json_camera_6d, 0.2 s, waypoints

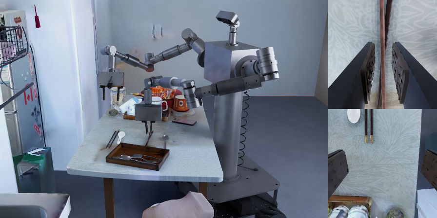R -323 -64 2093, -3 100 4, -100 -3 9, 77. L -86 129 1980, 1 91 40, 100 2 -7, 16. Camera 847, 0 -94 -34
{"right": {"position": [-0.323, -0.064, 2.093], "rotation": [-0.086, 0.033, -0.996, -0.996, -0.034, 0.085], "gripper": 0.077}, "left": {"position": [-0.086, 0.129, 1.980], "rotation": [0.075, -0.403, 0.912, 0.997, 0.024, -0.072], "gripper": 0.016}}

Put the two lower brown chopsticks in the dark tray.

{"right": {"position": [-0.323, -0.064, 2.093], "rotation": [-0.086, 0.033, -0.996, -0.996, -0.034, 0.085], "gripper": 0.078}, "left": {"position": [-0.086, 0.139, 1.984], "rotation": [0.075, -0.405, 0.911, 0.997, 0.025, -0.071], "gripper": 0.016}}
